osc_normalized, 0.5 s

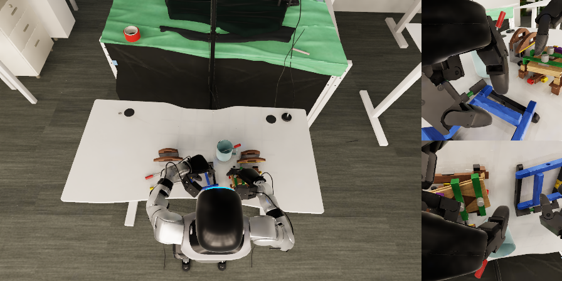R 227 -96 89, -17 48 -86, 86 50 11, 100, tips -5 22 130, -8 141 125, -44 44 62. L 280 35 69, 0 -18 -98, -32 93 -17, 29, tips 16 -64 130, 15 -97 133, -33 -36 59. Camera -133 37 1129, 50 -3 -87, -1 -100 2

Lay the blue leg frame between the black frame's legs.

[0.000, 0.000, 0.000, 0.000, 0.000, 0.000, -1.00, 0.000, 0.000, 0.000, 0.000, 0.000, 0.000, 0.000, 0.000, 0.000, 0.028, -0.016, -0.021, 0.060, -0.053, -0.082, 0.48, 0.000, 0.000, 0.000, 0.000, 0.000, 0.000, 0.000, 0.000, 0.000]
